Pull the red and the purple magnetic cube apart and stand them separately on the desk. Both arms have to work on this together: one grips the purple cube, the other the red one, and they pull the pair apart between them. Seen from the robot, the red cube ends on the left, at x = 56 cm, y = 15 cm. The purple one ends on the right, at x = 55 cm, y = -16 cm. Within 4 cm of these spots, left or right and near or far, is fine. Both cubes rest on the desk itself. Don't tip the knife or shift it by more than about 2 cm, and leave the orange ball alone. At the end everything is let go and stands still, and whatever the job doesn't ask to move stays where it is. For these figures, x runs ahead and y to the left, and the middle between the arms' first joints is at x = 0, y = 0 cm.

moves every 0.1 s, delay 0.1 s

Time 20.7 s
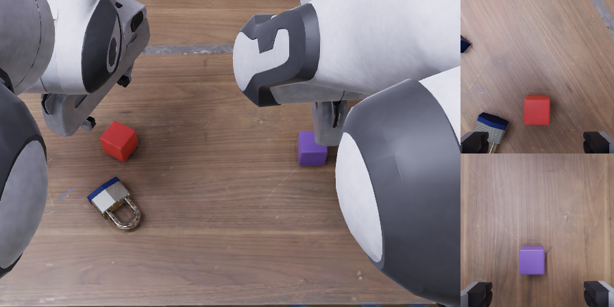C559 R528689386500600500498500600077e537568292 L450688387499600500549501587077e444569291

done
